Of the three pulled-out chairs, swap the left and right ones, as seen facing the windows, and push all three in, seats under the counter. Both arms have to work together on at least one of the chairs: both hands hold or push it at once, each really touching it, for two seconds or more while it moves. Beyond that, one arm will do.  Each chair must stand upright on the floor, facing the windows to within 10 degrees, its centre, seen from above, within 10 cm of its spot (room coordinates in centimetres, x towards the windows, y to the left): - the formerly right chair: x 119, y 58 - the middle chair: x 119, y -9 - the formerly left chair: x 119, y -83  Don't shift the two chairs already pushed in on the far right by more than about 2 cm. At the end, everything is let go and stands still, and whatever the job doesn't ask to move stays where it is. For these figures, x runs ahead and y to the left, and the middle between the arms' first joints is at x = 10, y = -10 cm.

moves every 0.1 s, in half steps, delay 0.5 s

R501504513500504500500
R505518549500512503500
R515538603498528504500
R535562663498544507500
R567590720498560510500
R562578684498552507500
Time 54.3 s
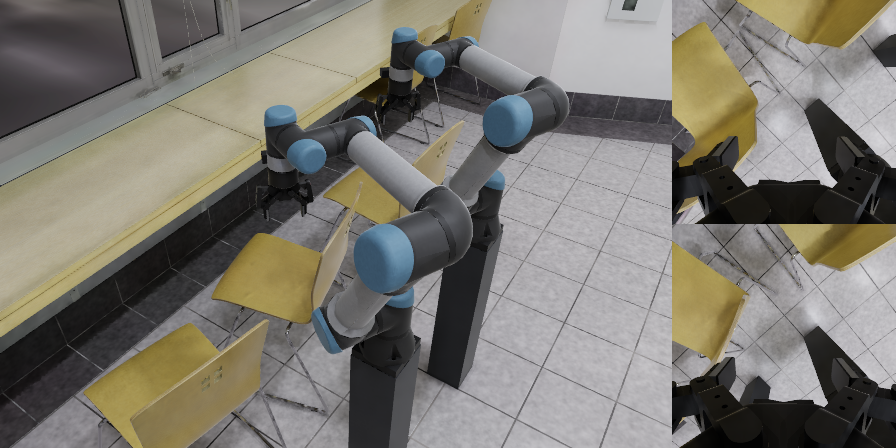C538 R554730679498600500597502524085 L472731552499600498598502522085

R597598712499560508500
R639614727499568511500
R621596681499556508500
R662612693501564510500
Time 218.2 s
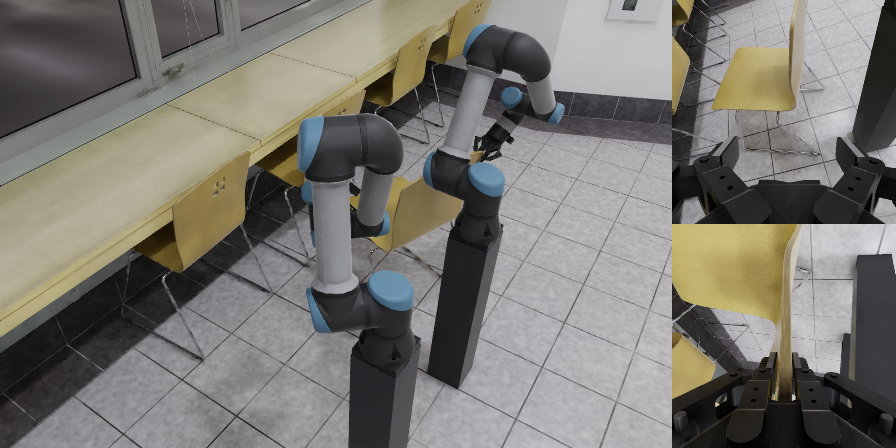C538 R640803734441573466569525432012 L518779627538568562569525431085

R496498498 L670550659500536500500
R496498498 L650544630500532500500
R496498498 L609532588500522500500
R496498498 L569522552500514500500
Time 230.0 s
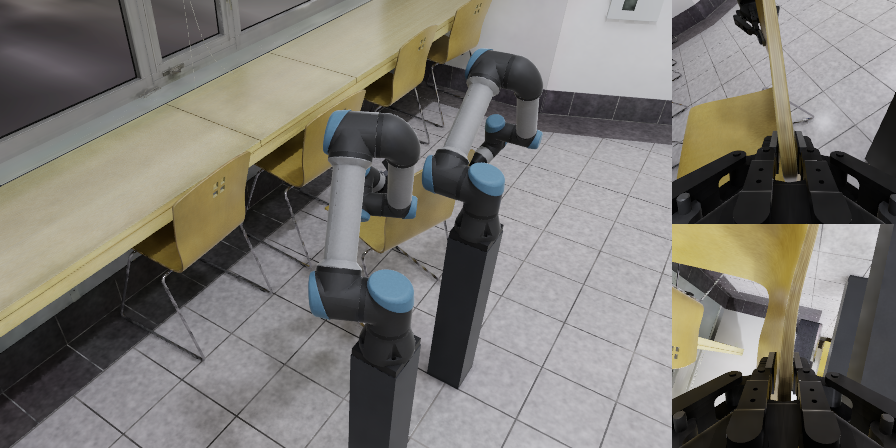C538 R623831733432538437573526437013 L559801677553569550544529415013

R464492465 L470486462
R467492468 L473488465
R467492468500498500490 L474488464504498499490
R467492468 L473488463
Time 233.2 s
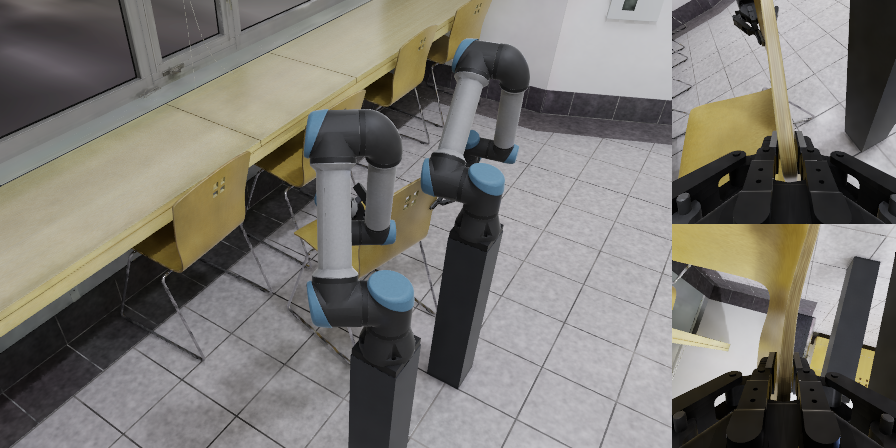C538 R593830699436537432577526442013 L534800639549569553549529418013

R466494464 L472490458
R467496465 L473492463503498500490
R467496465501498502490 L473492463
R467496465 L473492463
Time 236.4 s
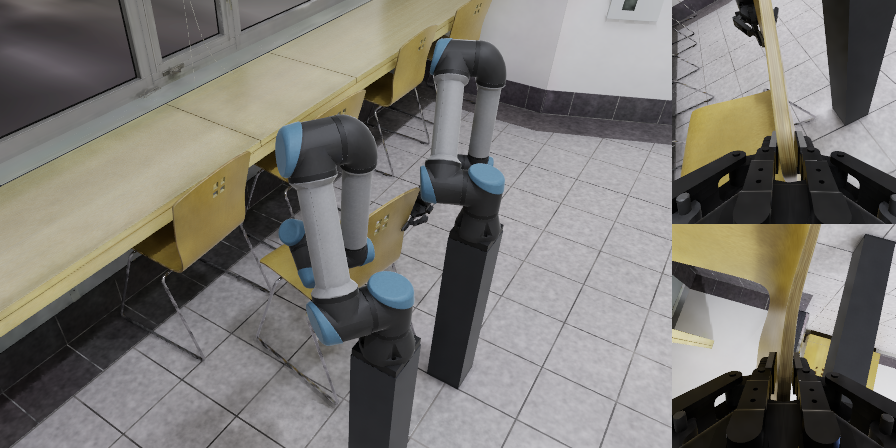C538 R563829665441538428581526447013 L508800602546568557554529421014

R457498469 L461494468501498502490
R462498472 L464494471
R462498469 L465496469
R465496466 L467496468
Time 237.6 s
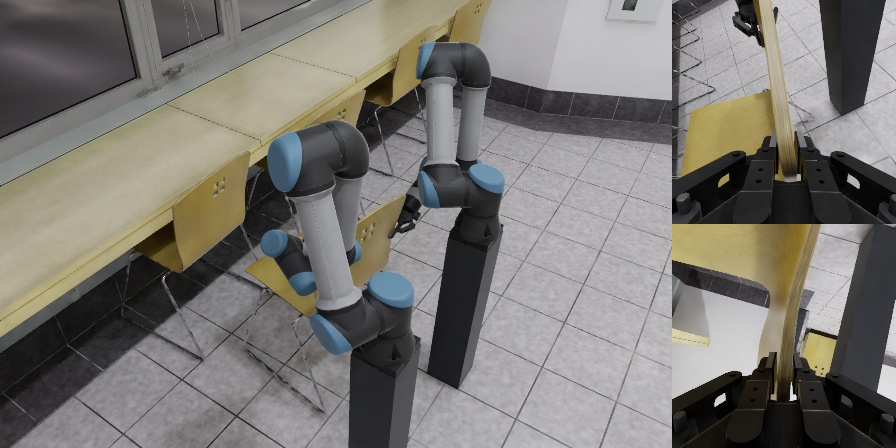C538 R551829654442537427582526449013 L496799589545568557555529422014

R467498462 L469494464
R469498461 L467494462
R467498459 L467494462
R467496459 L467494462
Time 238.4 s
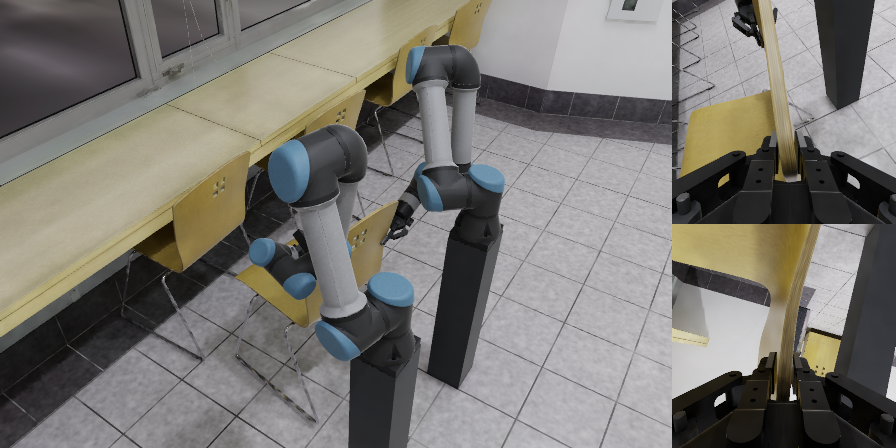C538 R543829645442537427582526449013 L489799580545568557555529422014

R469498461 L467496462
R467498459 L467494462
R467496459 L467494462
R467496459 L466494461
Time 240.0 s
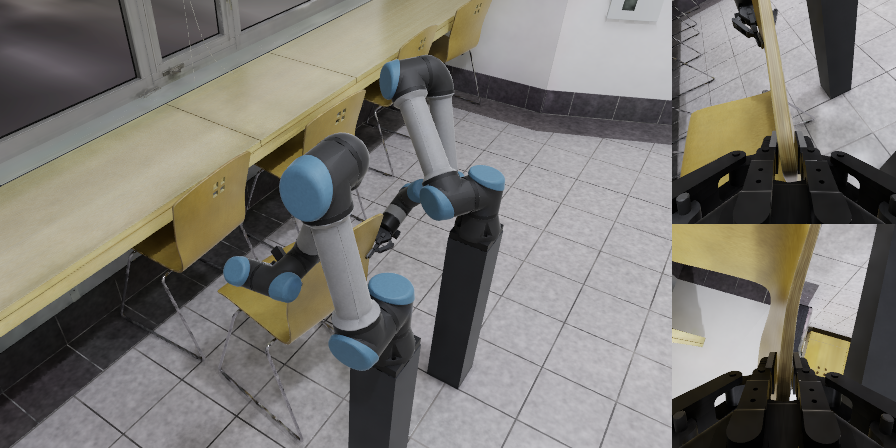C538 R529829627442538427582526449013 L475799562546568557555529422014

R469494461 L467494462
R467494459 L466494461
R467494459 L466494461
R467494459 L466496461
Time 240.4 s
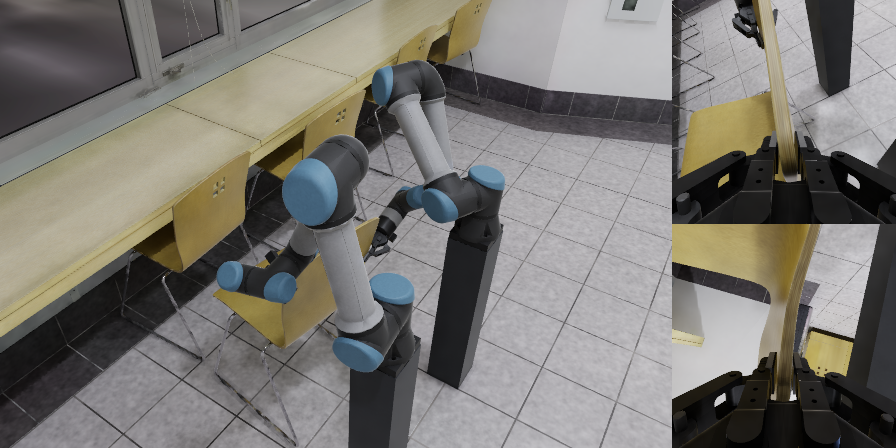C538 R526830622442538427582526449013 L472799557546568557555529422014

R467496459 L466496461
R469496464 L469496464
R469496464 L469496464
R469496464 L469496464
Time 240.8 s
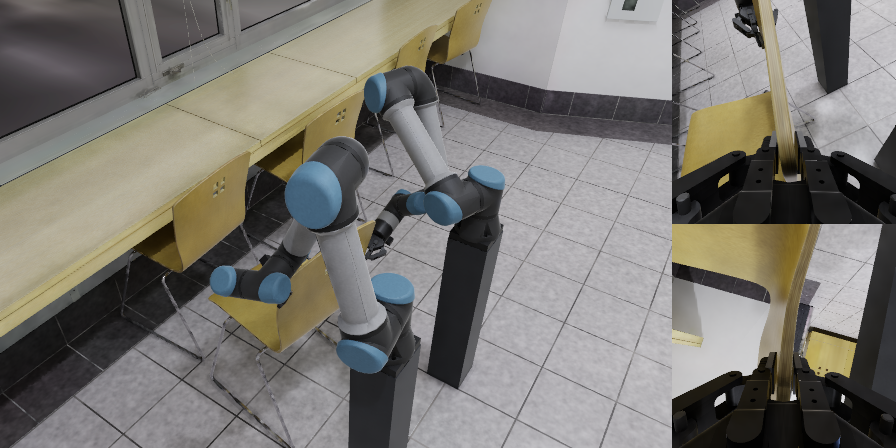C538 R522830617442538427582526449013 L468799553546568557555529422014

R467496462 L466496464
R469496461 L464496462
R469496461 L464496462
R469496461 L466496461
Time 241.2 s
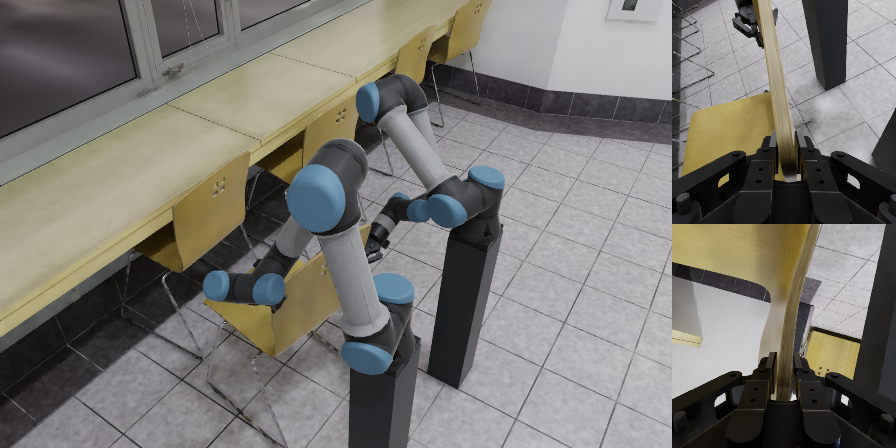C538 R519829613442538428582526448013 L465799548545568557555529422014

R467496459 L466496461
R470496462 L469496464
R470496462 L467496462
R470496462 L467496462
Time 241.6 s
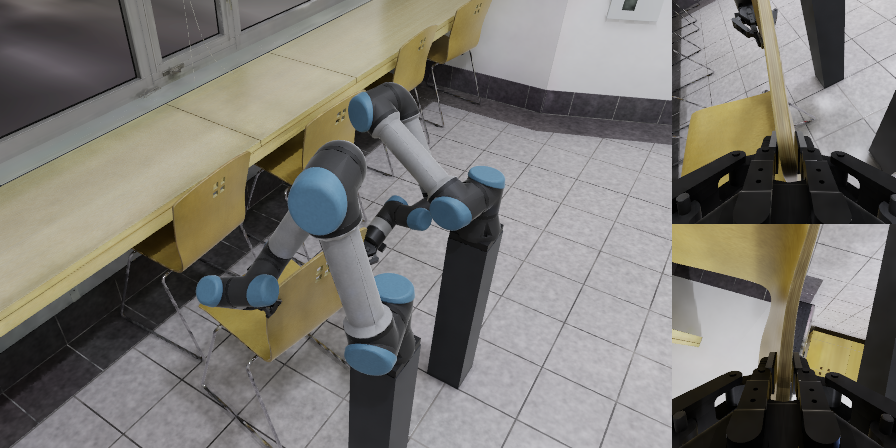C538 R515829608442538428582526448013 L461799543545568557555529422014

R469496461 L467496462
R470496460 L466496461
R470496460 L466496461
R470496460 L466496461
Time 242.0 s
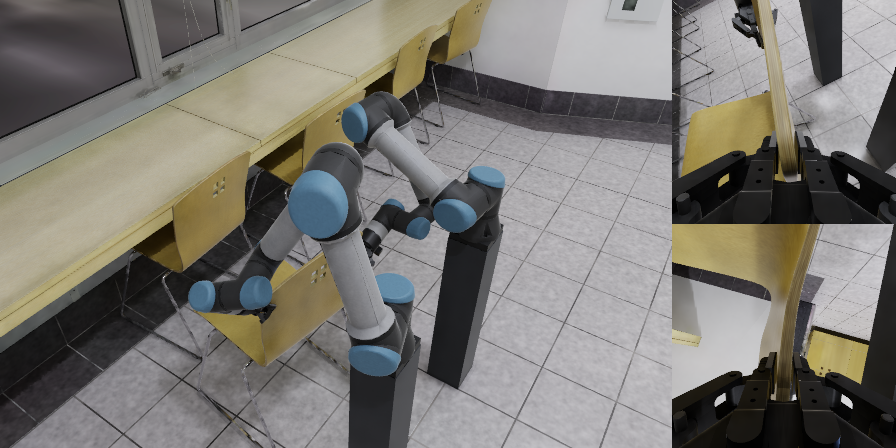C538 R512829604442538428582526448013 L458799539546568557555529422014

R469496458 L466496461
R470496462 L469496464
R470496462 L467496462
R470496462 L467496462
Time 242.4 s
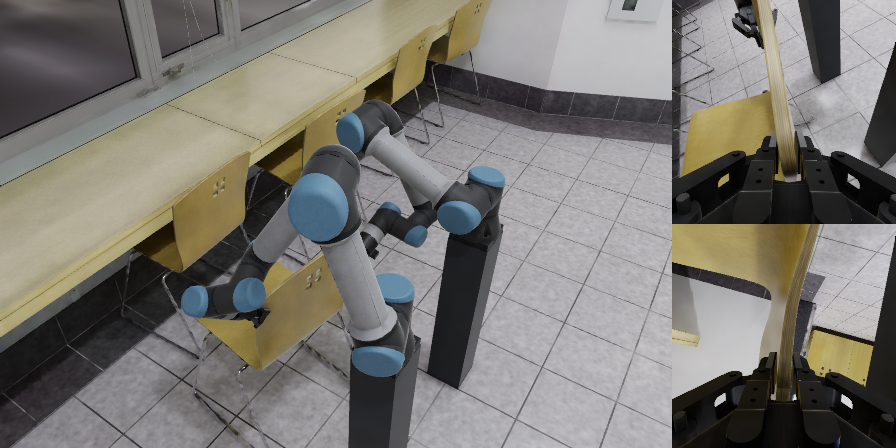C538 R508829599442538428582526448013 L454799534545568557555529422014

R469496461 L466496464
R467496462 L464496462
R467496462 L464496462
R467496462 L464496462
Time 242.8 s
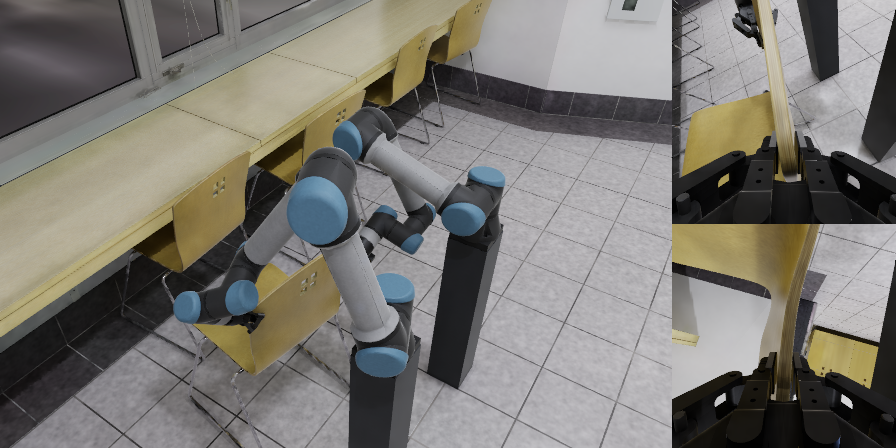C538 R505829594442538428581526448013 L451799530545568557555529422014

R466496461 L466496461
R469496464 L469496464
R469496464 L466496464502498499490
R467496465501498502490 L466496464
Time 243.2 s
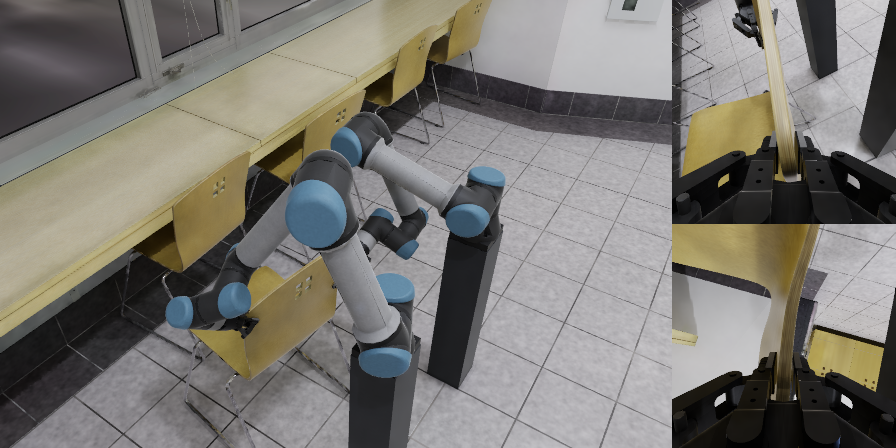C538 R501829590442538428581526448013 L447799525545568557555529422014

R465496466 L464496465
R463496466 L463496463
R461496468 L461496465501498502490
R460494466 L461496465
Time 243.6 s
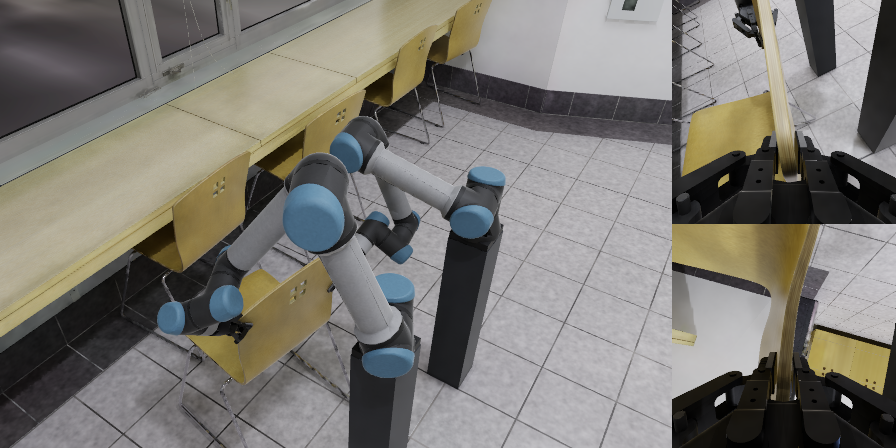C538 R497829585442537428582526448013 L443799521545568557555529422014

R458494467 L461494465
R461494470 L464494465
R461494470501498502490 L464494465501496502490
R461494470 L466494464
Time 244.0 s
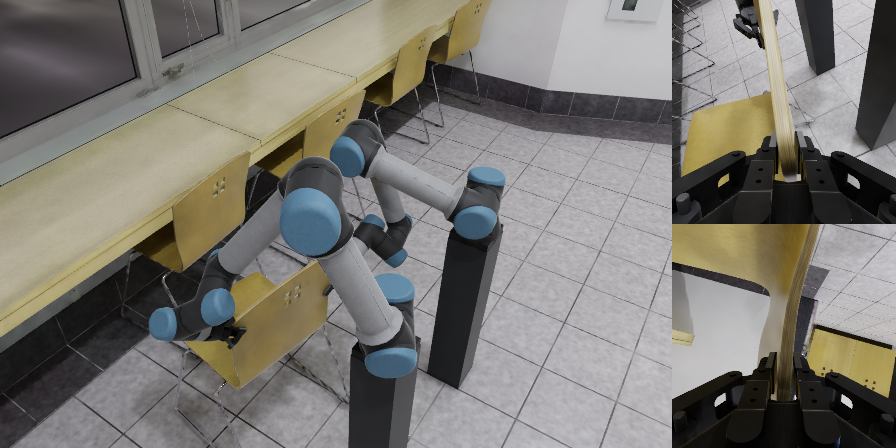C538 R494829581443538427582526449013 L440799517546568557555529422014

R461494470 L466494464
R460496469 L464494462
R460496469 L464494462
R458496467500498500490 L465494459500496500490
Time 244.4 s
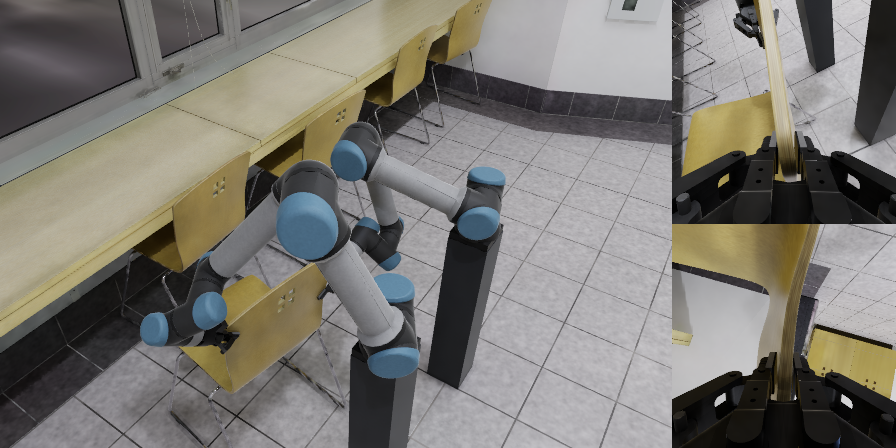C538 R490829577443538427582526449013 L436799513545568558555529422014

R458496467 L465494459
R461496470 L467494462
R462496469 L467494462
R462494469501498502490 L469494461503496500490
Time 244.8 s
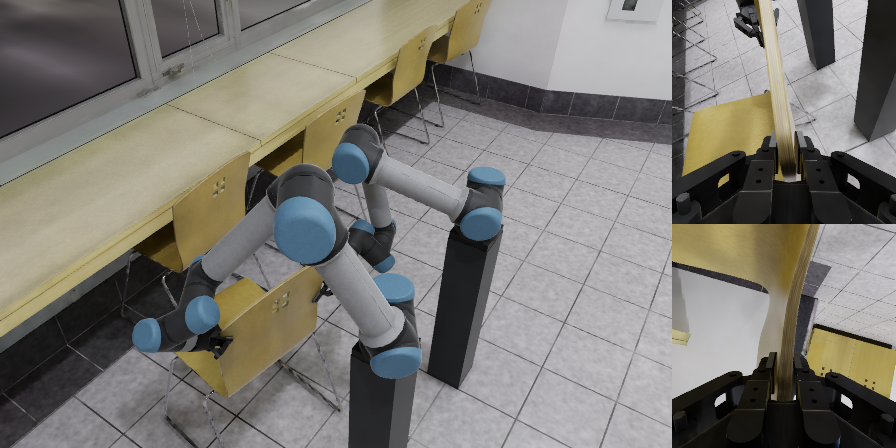C538 R485829573444538427583526450013 L432799509544568558556529423014

R462494469 L467494459
R461494468501496502490 L469494458
R460494469 L468494457501496502490
R458494467 L468494457
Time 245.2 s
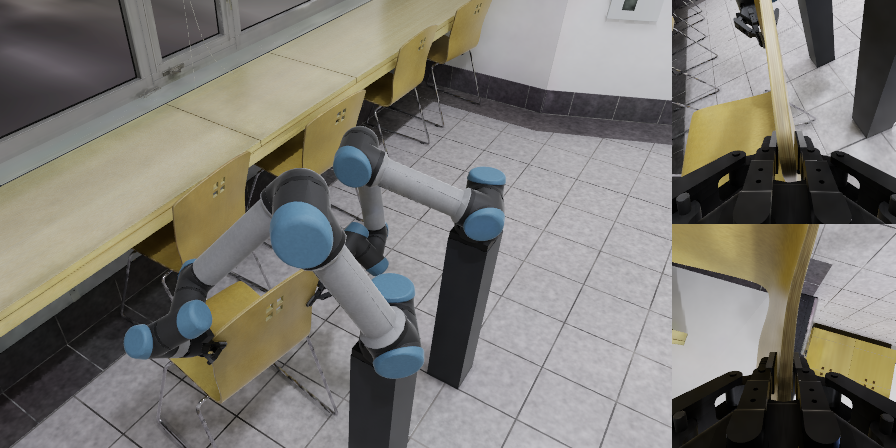C538 R481829569444538426583525450013 L428799504544568558557529423014

R458494467 L468494457500496500490
R462494469501498502490 L470494460
R462494469 L470494460500496500490
R462496469501496502490 L470494460501494502490
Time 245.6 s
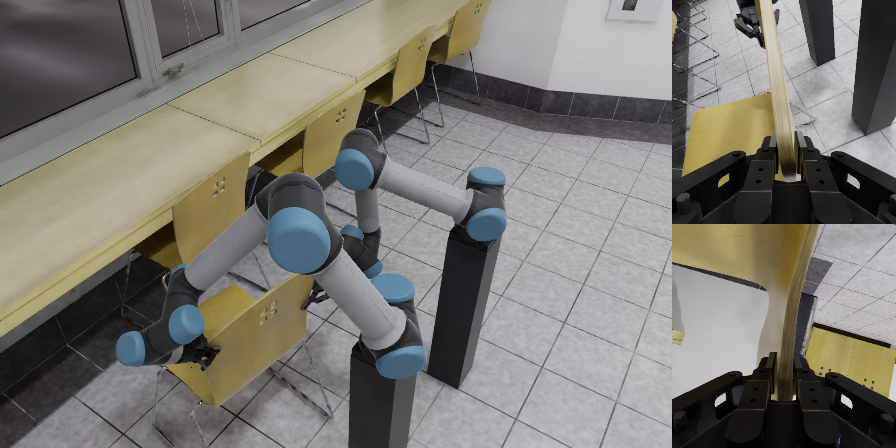C538 R477829566445538425584525451013 L425799500544568559558529424014

R460496469 L469494458
R460496469 L469494458
R460496466500496503490 L468494457
R460496466 L469494455501496502490
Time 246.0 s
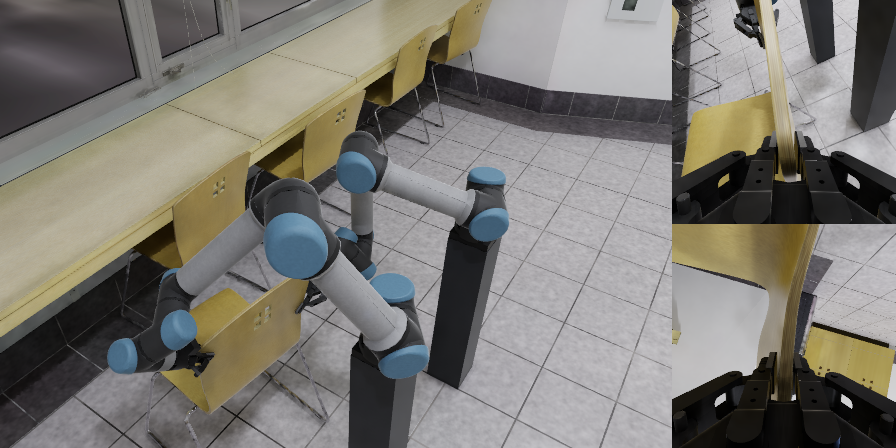C538 R473829561446538425584525453013 L421799495543568560559529424014

R461496468 L470494457
R462496469500496500490 L472494458500496500490
R467496471 L473494463
R468496472 L474494464500496500490
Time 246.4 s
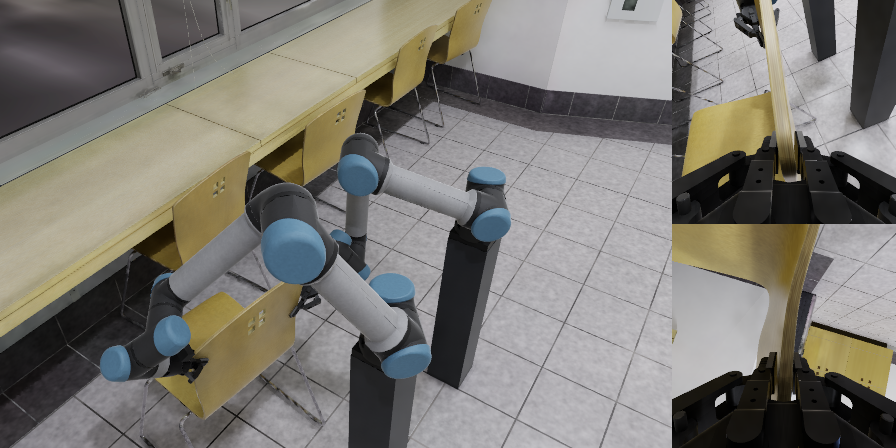C538 R468829558447538424585526454013 L418799490542568560560529426014

R471496475 L477494467
R472496477 L478494469
R476496478 L481494472
R477496480500498503490 L482494473501496502490
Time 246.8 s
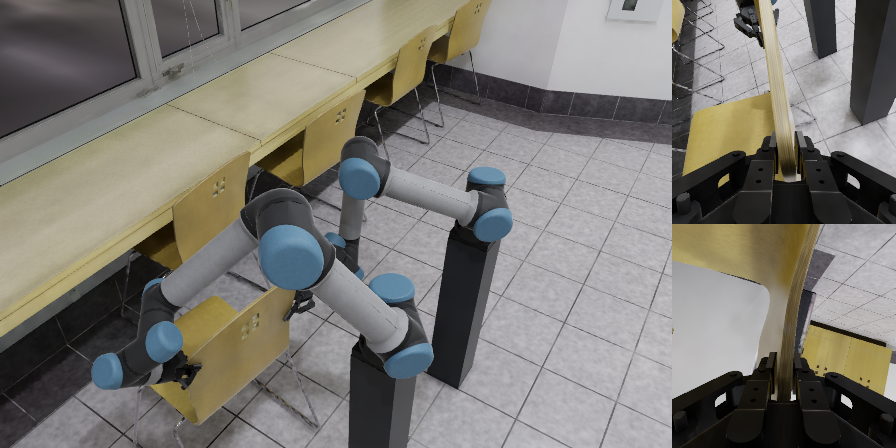C538 R464829554448538423585526455013 L415799486541568561561530426014

R480498483 L485494476
R481498485 L486494478
R483496486 L486494481
R484496488 L487494482
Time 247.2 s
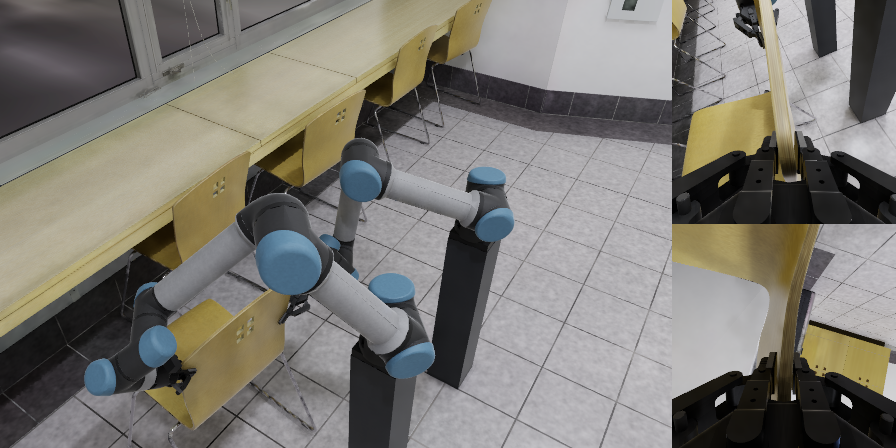C538 R461829551449538423586525456013 L412799482540568561562529427014

R485496489 L488494484
R486496491 L488494484
R488496492500498500490 L490494485
R488498492 L491494487
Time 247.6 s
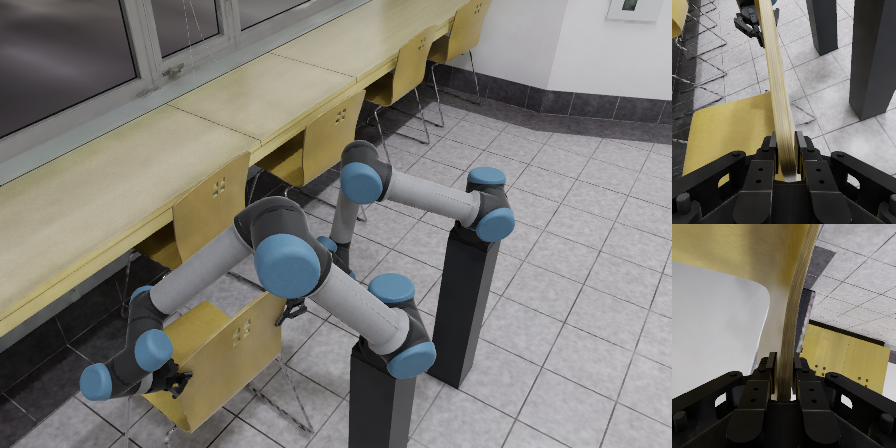C538 R459829548450538422586526456013 L410799480540568562562529427014

R489498494 L491494487
R489498494 L492494488500498500490
R490498495 L492494488
R490498495 L492494488
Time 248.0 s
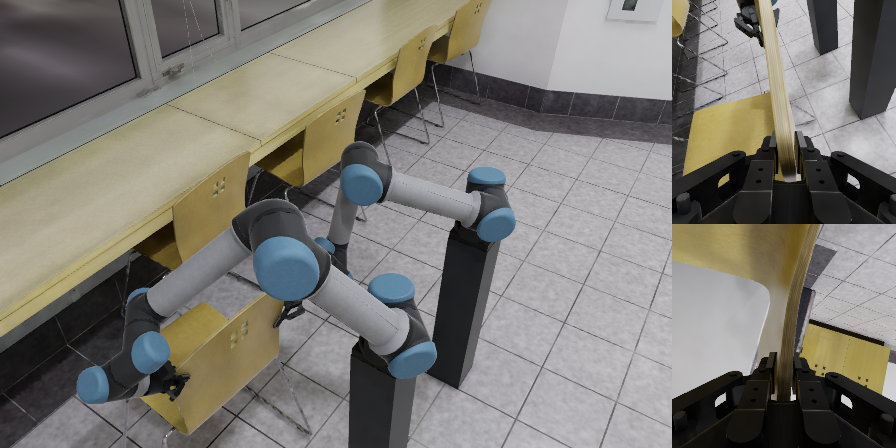C538 R457829547450537422586526457013 L409799478539568562562530428014

R492496494 L494494490
R492496494 L494494490
R492496494 L494494490
R490498495 L494494490
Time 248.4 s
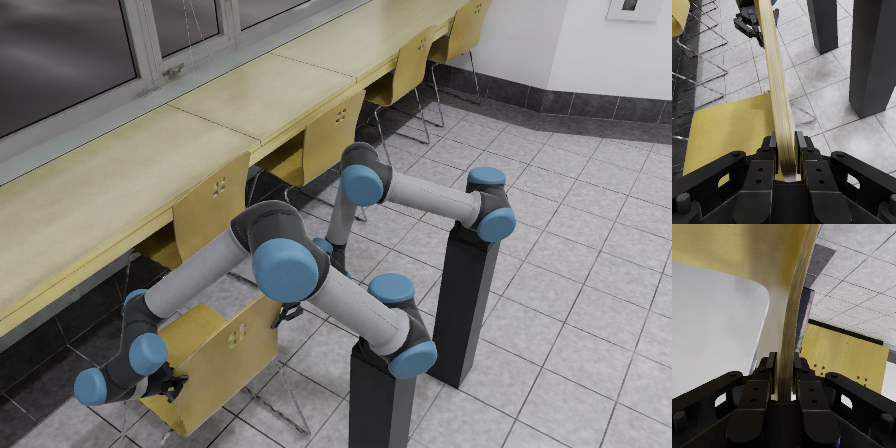C538 R456829546450538422587525457013 L408799477539568562563530428014

R490498495 L494494490
R490498495 L495494488
R492498497 L495494488
R495498497 L495494491
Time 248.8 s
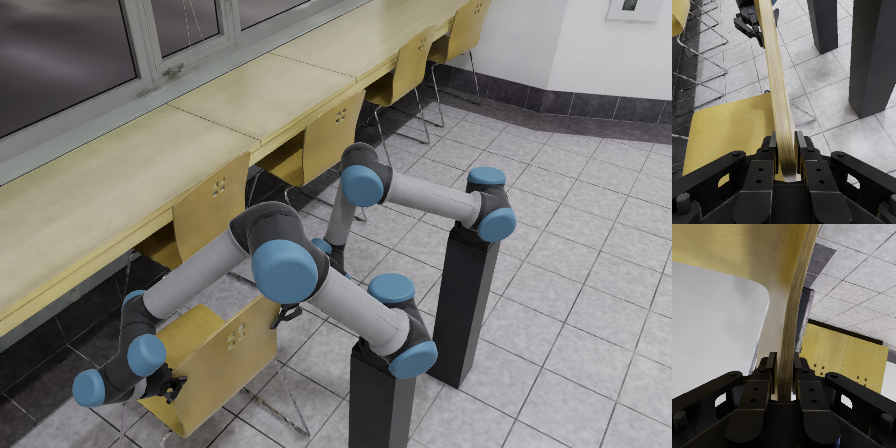C538 R455829545451538422587525457013 L408799476539568562563529428014

R496498498 L496494493
R496498498 L498494494
R497498500 L498494494
R497498500 L499494496
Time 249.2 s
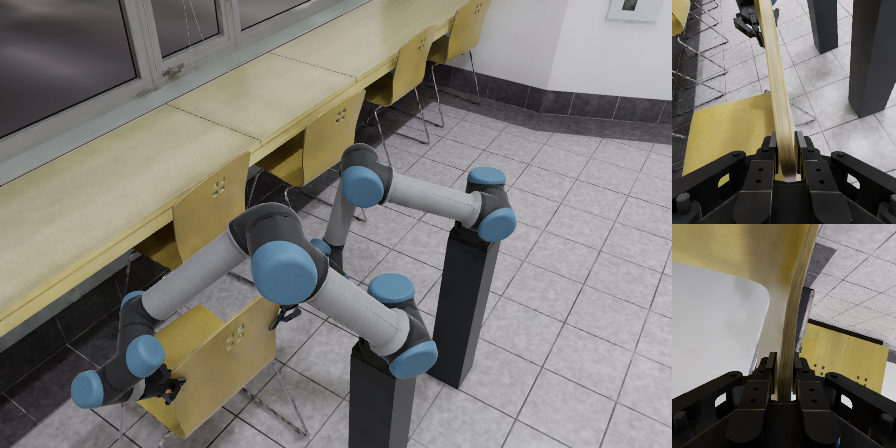C538 R455829545451538422587525457013 L407799475539568562563529428014

L499494496
L499494496
L499494496
L499494496
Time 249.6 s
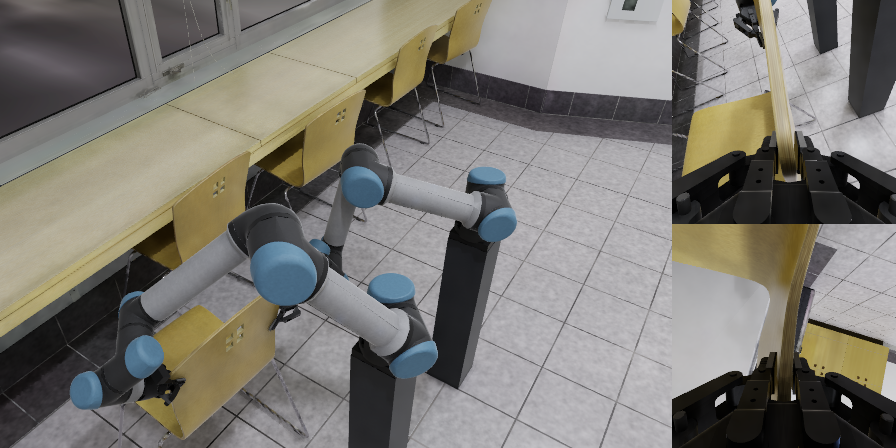C538 R454829544451538422587525457013 L407799475539568562563529428014

L499494496
L497494497
L499496498
L499496498
L499496498
L499496498
R492498494501498502490 L492496488501496502490
R483498486 L484496479
R473498478 L477494470
R468498472500496500490 L473494463
R464498468 L470496460500496500490
R463500466 L469496458
R463500466500496500490 L469496458500496500490
R467500468 L470496460
R467500468500496500490 L470496460500496500490
R465500466 L470496460500496503490
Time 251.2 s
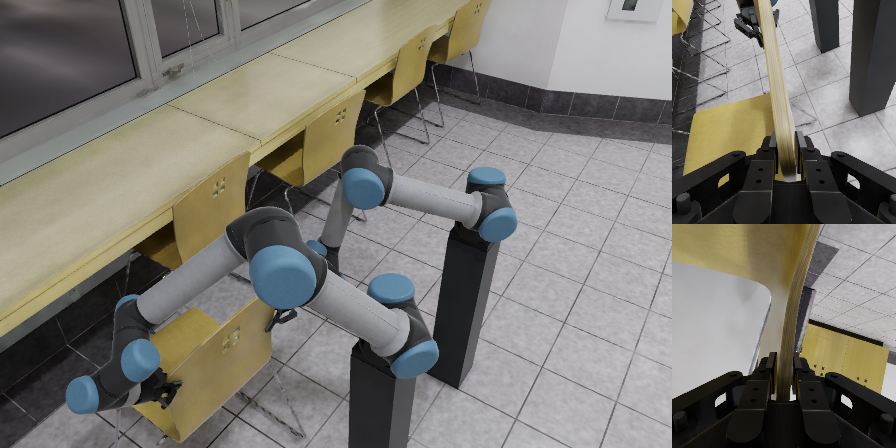C538 R451829542451538421587526458013 L405799472538568563564530429014

R465500466500496500490 L472498458500496503490
R464500465 L470498457500496503490
R463500466500494500490 L470498457
R463500466 L469498458500496500490
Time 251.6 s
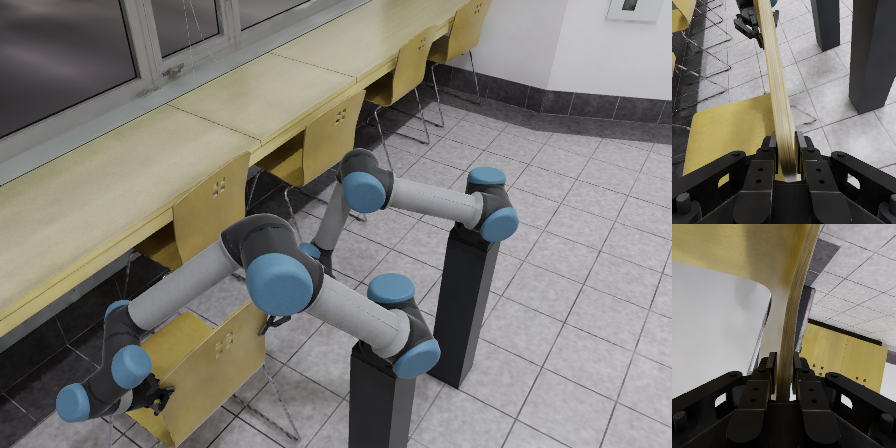C538 R447829539452538421587526459013 L402798468538568563565529430014

R463500466 L469496458
R467498468 L470496460500496500490
R465498466500496500490 L472496458
R465498466 L472496458500496503490
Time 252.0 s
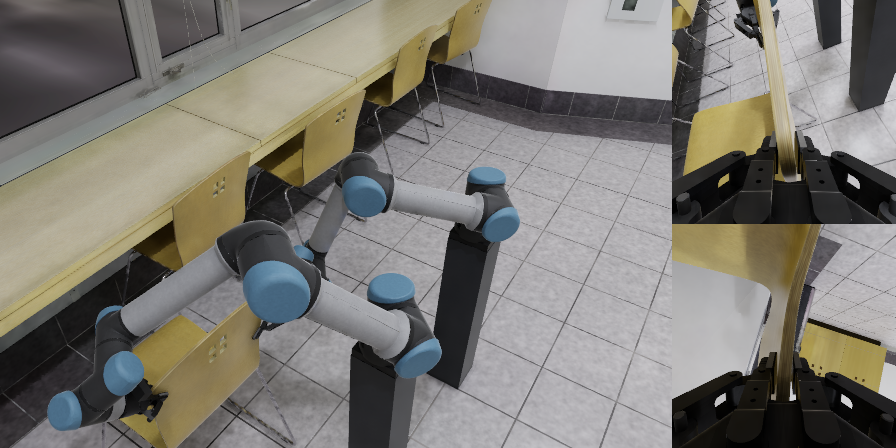C538 R443829535453538420588526460013 L398798463537568564566530431014

R465500466 L470498457500496503490
R464500465499496498490 L470498457500494503490
R465500466 L472498458
R467498468500496500490 L473496460
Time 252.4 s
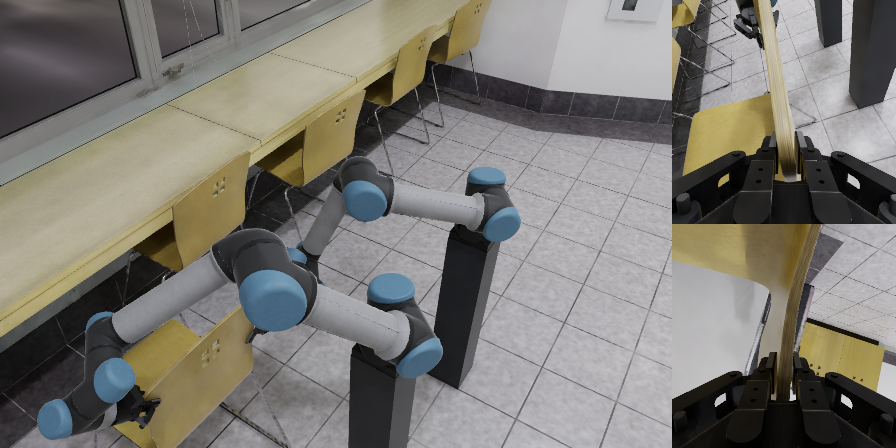C538 R438829531454538420589526462013 L395798459536568564567529432014

R469498471 L474496461
R472498471500496500490 L477496464
R475498474 L480496467500496500490
R480498480 L484496472
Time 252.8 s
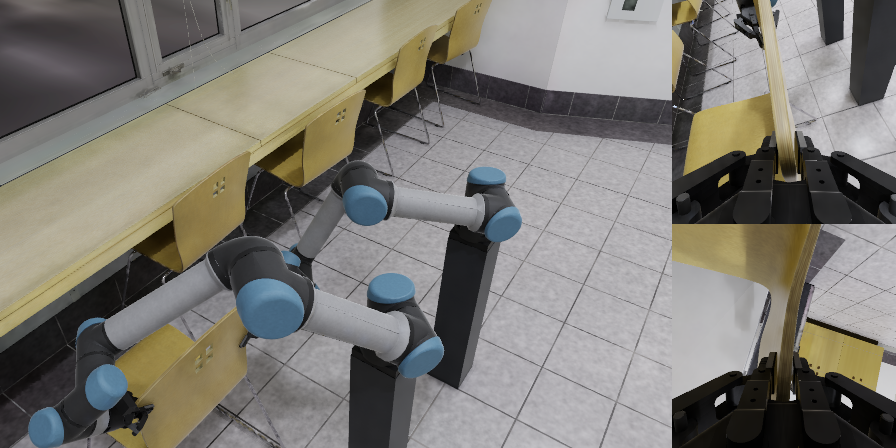C538 R434829527455538419589526463013 L392798455535568565568530433014

R491502484 L493500477
R501504486499498498490 L501502480499498498490
R509506489 L507506483
R512508490497498497490 L511506485
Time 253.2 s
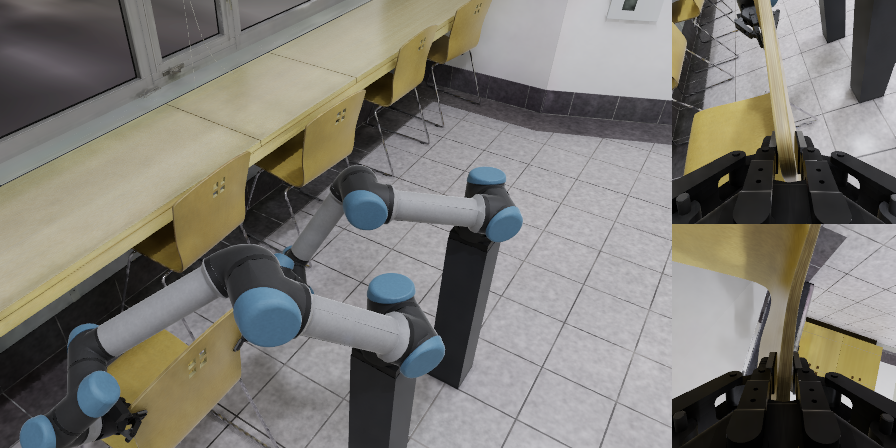C538 R430829524456538418590526464013 L389798451534568565569530434014

R513508491 L512506487497500497490
R515508493497500497490 L512508487
R515508493 L514508488
R515508493497500497490 L512506490
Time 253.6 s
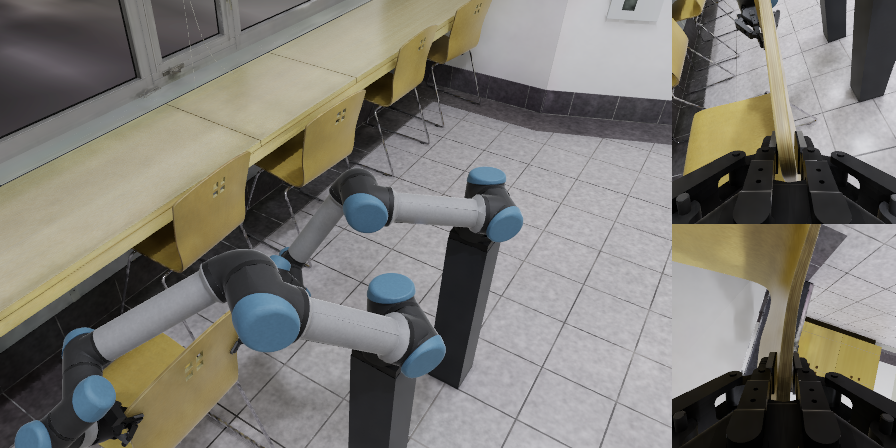C538 R429829522457538418590526465013 L388799449534568566569529434014

R515508493 L512506490497498497490
R513508494 L511506491
R512506495497498497490 L509504492
R512506495 L508504493
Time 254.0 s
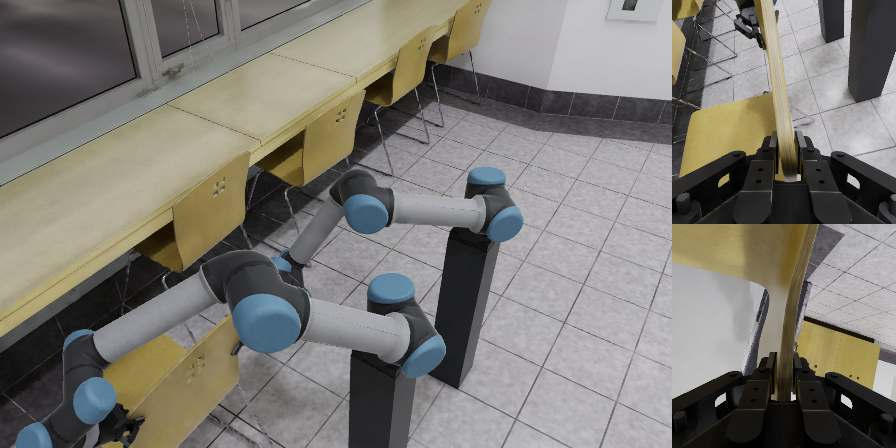C538 R430830521458538418590525465013 L389799448534568565569528434014

R512506495 L508502493
R512504495 L505502493
R512504495497500497490 L505502493
R512504495 L505502493497500500490
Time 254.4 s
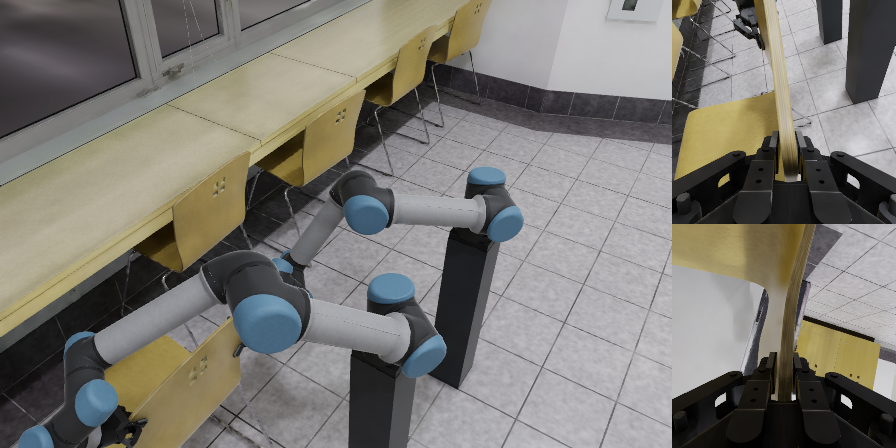C538 R431831520458538418590524464013 L390800447535567565570527434013

R512504495 L505502493
R510504494 L506500492
R510504494 L506500492
R510504494 L506500492
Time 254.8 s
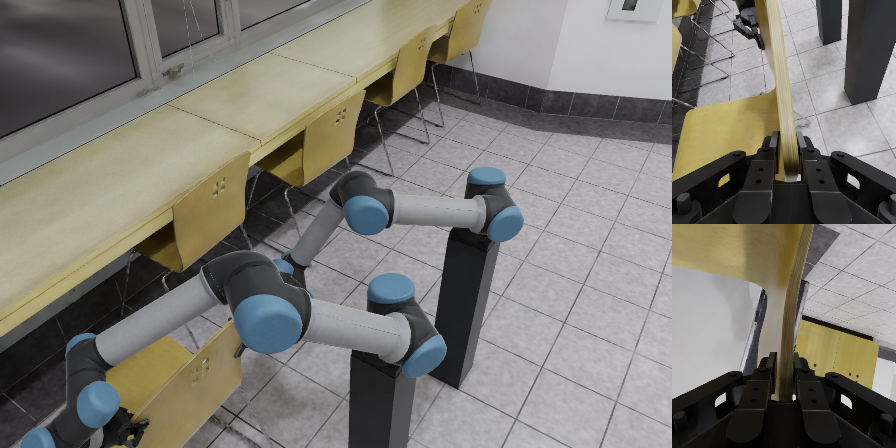C538 R432831520458538417591523465013 L391801446535567565570526434013

R509504495 L505500493
R507502496 L503498495
R506500498 L502496496
R506500498 L500496497
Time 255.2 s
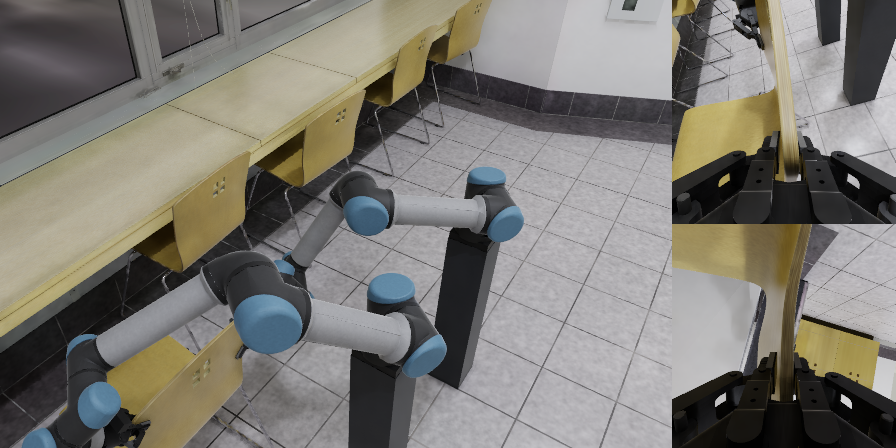C538 R433832520458538417591522464012 L392802446536567564571526434013

R506500498 L499496496
R503500497 L499496496
R503500497 L499496496
R503500497 L499496496
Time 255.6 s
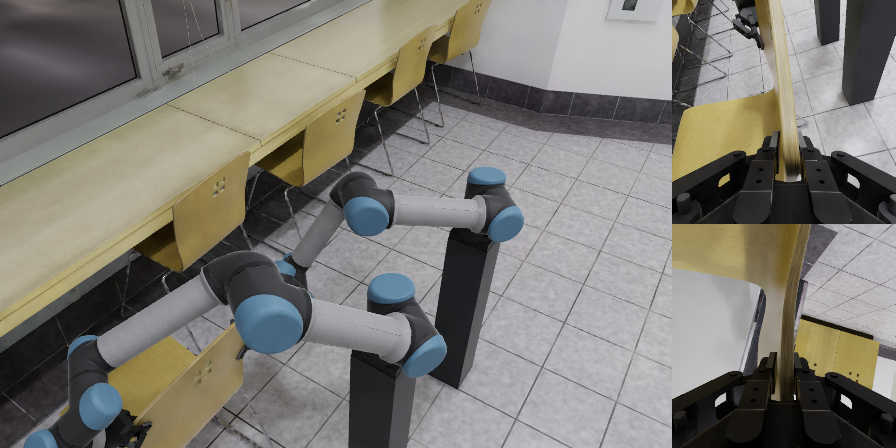C538 R433832519458538417591522464012 L393802446536568564571525434013

R503500497 L499496496
R503500497 L499496496
R503500497 L499496496
R503500497 L499496496
R503500497 L499496496
R503500497 L499496496
R503500497499498498540 L499496496497500500540
R504500499499498498540 L499496496497500500540
R504500499499498498540 L499494496497500500540
R504500499499498498540 L497494497500500500540
R504500499499500498540 L497496497500500500540
R503500500499500498540 L499498498500500500540
R508496509499500498536 L495492491500500500533
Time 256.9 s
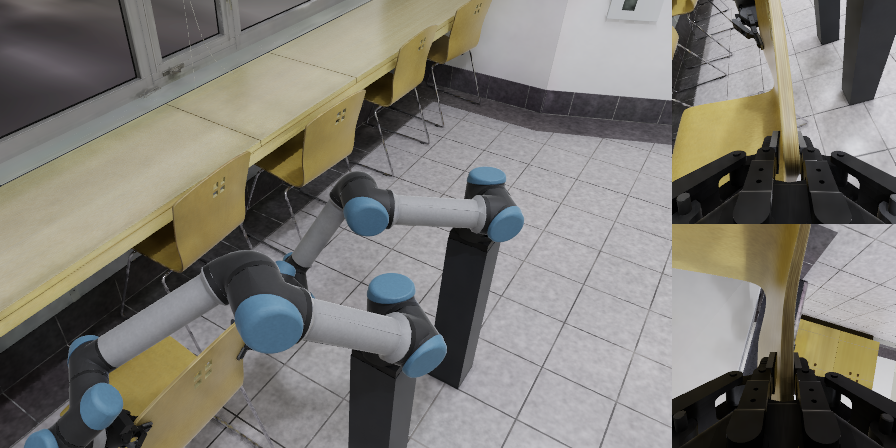C538 R433832519458537417591522464012 L393802446536568564571525434013

R511492519499500498532 L493484485500500500532
R515488529500500500527 L489478478502500499523
R517484535500500500516 L488476474502500499509
R518482540 L486476472
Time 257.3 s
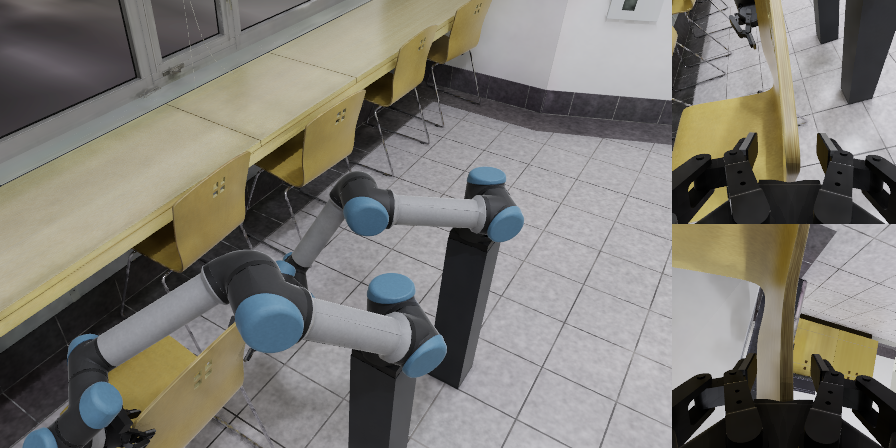C538 R434832519459537417591522465051 L393802445536568564570525434053

R517482535 L489480475
R516482537 L490486479
R517482538 L491490481
R517480538 L494492484
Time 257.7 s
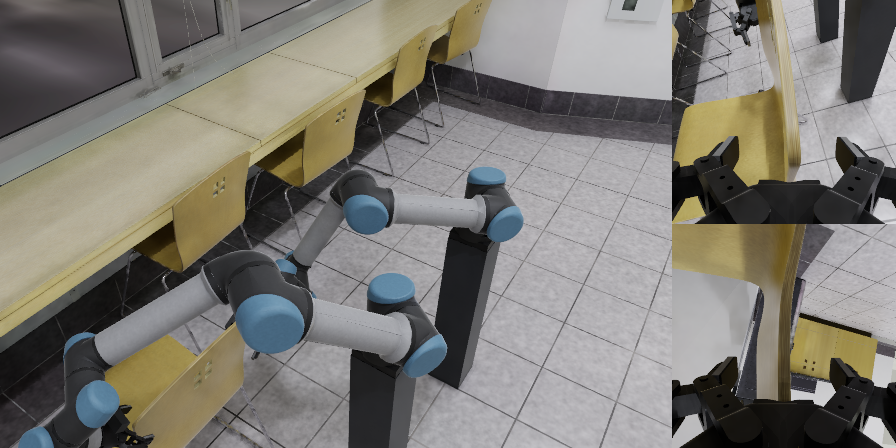C538 R435832521459537417591521465083 L391799443535569563570525433085

R518480540 L494494484
R520480541 L494494487
R515484532 L496498490
R514478528 L495498488
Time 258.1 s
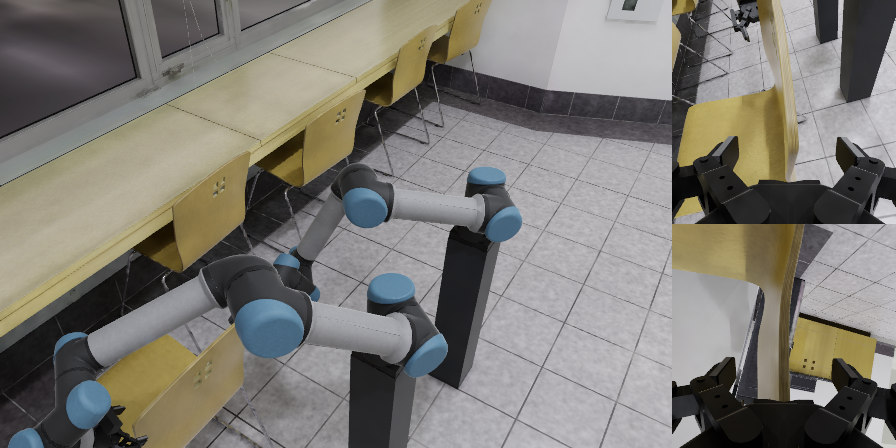C538 R437830525459537417591521465084 L390795440535569563570525434085

R510470523 L494496487
R510464521 L494494484
R509462519 L493492482
R511462522 L494492487
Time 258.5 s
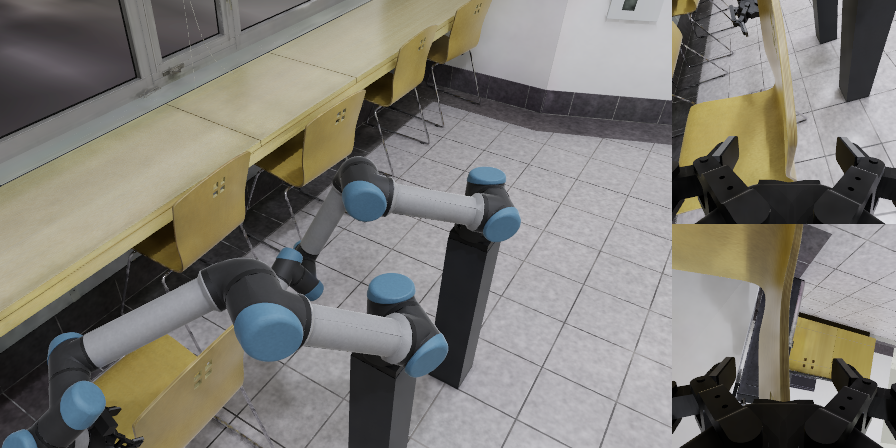C538 R439828530459537416591521465084 L389793438535569563570525434085

R514464525 L495490488
R516464528 L496488490
R518464530 L498488491
R521466530 L498486491
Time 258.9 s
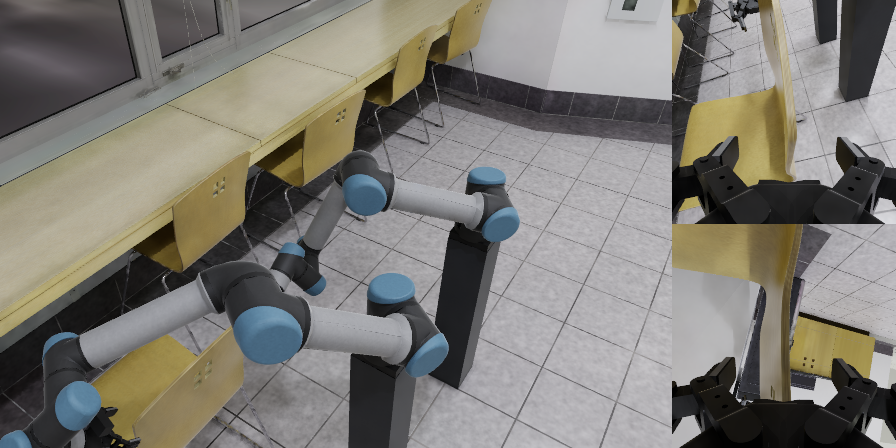C538 R441825533459537416591521465084 L388791436535569563570525434085

R521466530 L498488494
R521466530 L498486494
R517470525 L499492496
R511478519
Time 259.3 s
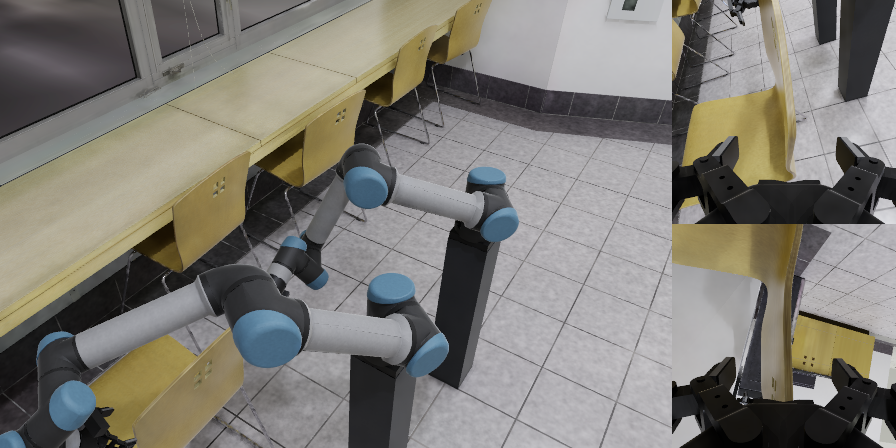C538 R442820536459537416591521465084 L387788435535569563570525434085

R508486512
R502494506 L502508499
R503496503 L501510502
R501498502 L501510502
